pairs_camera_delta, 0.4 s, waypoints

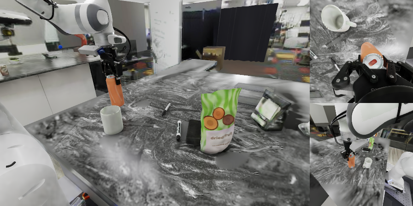R -197 -102 756, 7 89 45, -74 -25 62, 67. Camera 383, -5 -90 -44

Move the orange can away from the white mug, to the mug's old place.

position x=-2 y=-16 z=-8 rotation rx=-1.0 ry=-0.7 rz=+1.2 grip=-39
